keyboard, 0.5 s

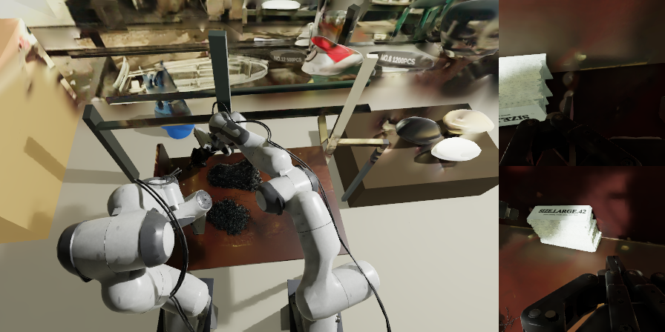R -275 1149 663, -71 50 -50, -44 24 87, 2. L -348 1177 386, -58 82 -2, -1 -3 -100, 87. Camera 1247, 1 86 51, 100 -1 0

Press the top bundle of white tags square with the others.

R> x1 L> a5 f4 w9
